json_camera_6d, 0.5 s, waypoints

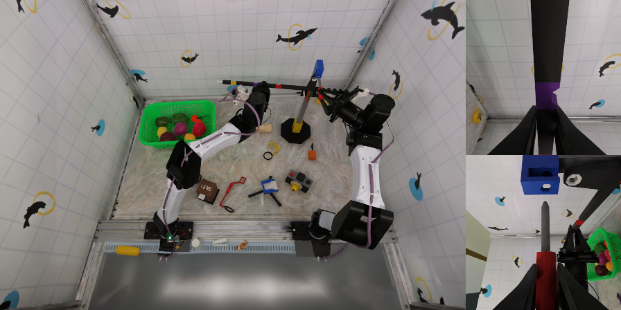R 298 -207 733, -64 -66 40, 3 49 87, 16. L 124 -281 875, 25 -84 48, -2 -50 -87, 14. Camera 945, -4 -50 -87
{"right": {"position": [0.298, -0.207, 0.733], "rotation": [0.771, -0.566, 0.292, 0.034, 0.495, 0.868], "gripper": 0.016}, "left": {"position": [0.124, -0.281, 0.875], "rotation": [-0.967, -0.210, 0.142, -0.018, -0.501, -0.865], "gripper": 0.014}}

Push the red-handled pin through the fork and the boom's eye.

{"right": {"position": [0.298, -0.207, 0.733], "rotation": [0.774, -0.561, 0.292, 0.036, 0.500, 0.865], "gripper": 0.000}, "left": {"position": [0.126, -0.280, 0.871], "rotation": [-0.966, -0.205, 0.156, -0.036, -0.490, -0.871], "gripper": 0.000}}
